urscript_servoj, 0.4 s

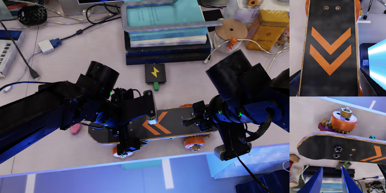R joints 29 81 62 -48 4 -164, 289 -150 122, 36 12 -92, -24 97 3, 29. L joints -33 104 69 -30 29 49, 293 5 64, 0 -61 -79, -100 -1 1, 87. Camera 77 17 605, 49 -5 -87, -11 -99 0
servoj([0.5145, 1.4063, 1.0880, -0.8404, 0.0698, -2.8690]) # right
rq_move(171) # right
servoj([-0.5814, 1.8222, 1.2111, -0.5222, 0.5002, 0.8633]) # left
rq_move(2) # left

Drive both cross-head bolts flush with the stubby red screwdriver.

servoj([0.3202, 1.5961, 1.2858, -0.9433, 0.0201, -2.8541]) # right
rq_move(149) # right
servoj([-0.4849, 1.7733, 1.0750, -0.3790, 0.6696, 0.9095]) # left
rq_move(0) # left
